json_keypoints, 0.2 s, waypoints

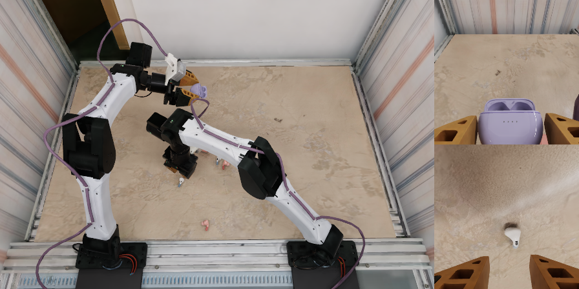R 247 115 53, -14 9 -99, -50 -86 -1, 29. L 441 62 225, 1 -95 -30, -100 -2 1, 49. Camera -167 -7 962, 49 0 -87, -1 -100 -1
{"right": {"points": [263.1, 103.8, 171.7, 258.7, 136.0, 53.6, 234.4, 94.0, 53.1]}, "left": {"points": [439.7, 176.3, 261.1, 407.0, 61.2, 225.2, 475.9, 62.6, 224.3]}}

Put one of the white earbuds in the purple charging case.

{"right": {"points": [264.7, 107.7, 134.3, 257.0, 134.3, 15.0, 232.7, 92.5, 17.1]}, "left": {"points": [439.8, 176.3, 261.0, 428.6, 61.6, 225.0, 454.0, 62.1, 224.7]}}
